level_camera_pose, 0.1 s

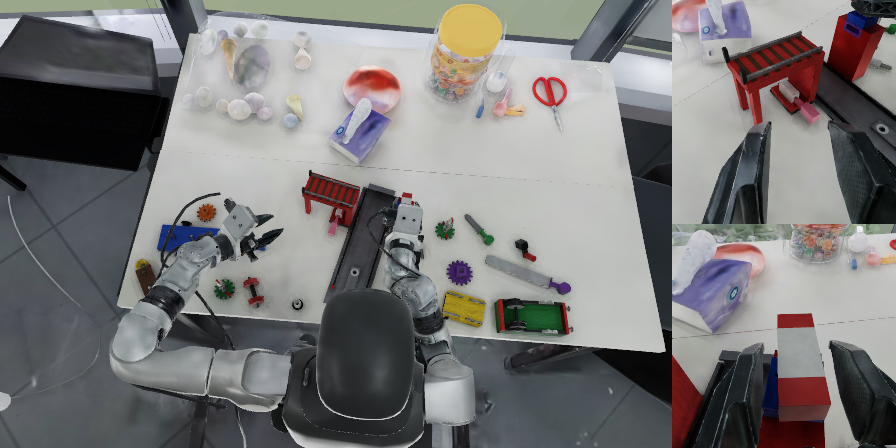R 162 863 408, 18 27 95, 98 -1 -18, 37. L -110 834 349, 74 38 56, 60 -1 -80, 31. Camera 993, 2 92 39, 100 -2 0
R541716352518527595598499482037 L472709337574538556560499420031

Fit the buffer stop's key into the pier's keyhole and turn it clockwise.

R540715352517526595598500482037 L472709337574538556561499420032
